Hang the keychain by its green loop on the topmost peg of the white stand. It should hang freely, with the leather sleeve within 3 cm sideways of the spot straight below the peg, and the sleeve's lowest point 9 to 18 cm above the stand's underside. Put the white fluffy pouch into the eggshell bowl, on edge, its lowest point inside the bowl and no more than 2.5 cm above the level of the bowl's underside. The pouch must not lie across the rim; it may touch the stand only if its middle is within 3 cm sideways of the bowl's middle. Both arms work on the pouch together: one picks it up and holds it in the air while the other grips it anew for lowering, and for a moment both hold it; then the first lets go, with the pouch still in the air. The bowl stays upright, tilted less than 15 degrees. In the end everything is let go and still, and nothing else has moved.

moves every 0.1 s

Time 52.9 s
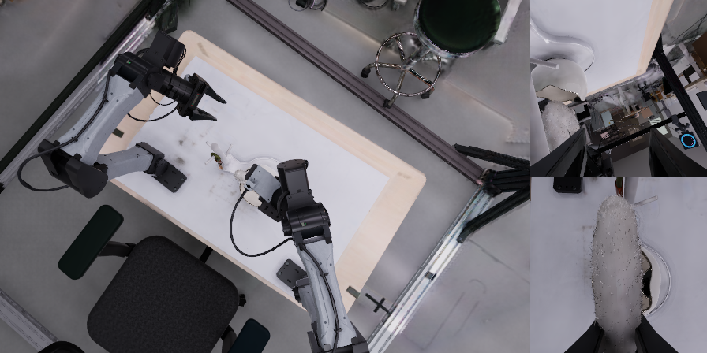C584 R499699261457587525554502584017 L469698314575563477554463575050

R500509500
R500510501
R500508503
R500506504
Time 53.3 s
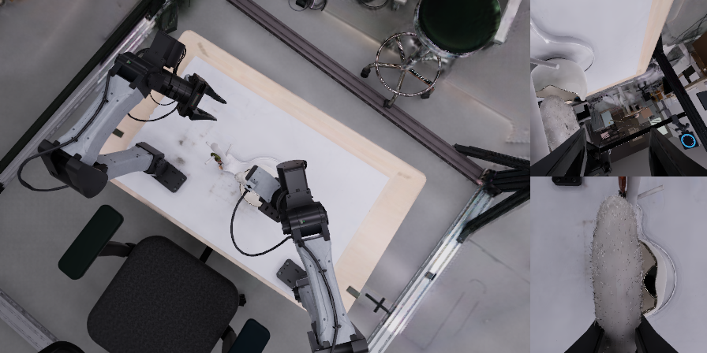C584 R500702261457587523554504584017 L469698314575563477554463575050

R500504504
R500504504503500500500
R500504503503500500500
R500505503503500500500
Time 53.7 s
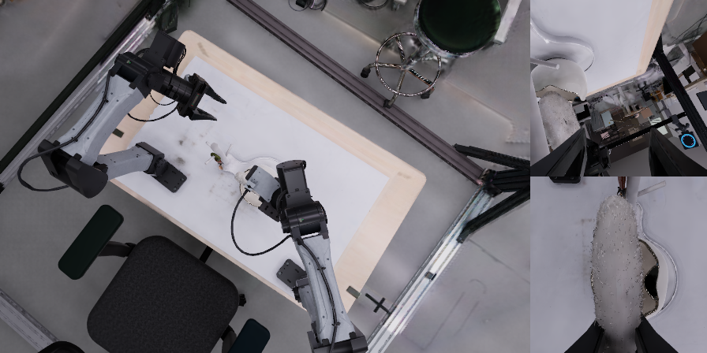C584 R500705261458588523554504584017 L469698314575563477554463575050

R500506503503500500500
R500506503503500500500
R500506503504500501500
R500503503504501501500
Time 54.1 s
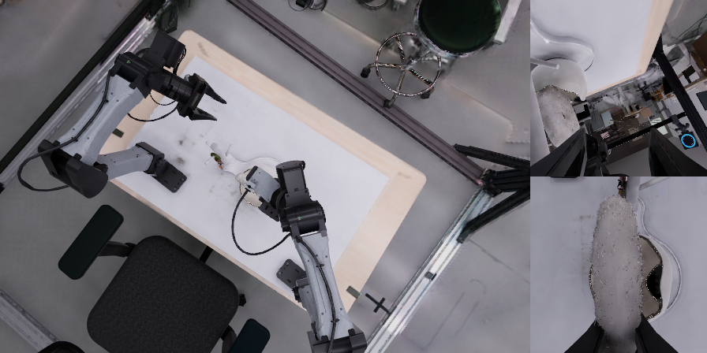C584 R500709261458588522554505584017 L469698314575563477554463575050

R500503503504500501500
R500500504505500501500
R500502504504500501500
R500503503504501501500
